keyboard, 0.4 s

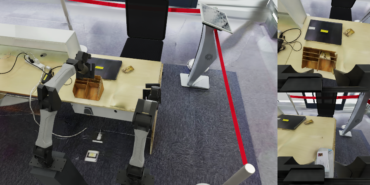R 82 1024 838, -4 53 85, 100 1 4, 72. L -356 904 929, 1 79 61, 100 0 -1, 72. Camera 1087, 0 75 66, 100 0 0

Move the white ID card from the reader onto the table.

R> w1
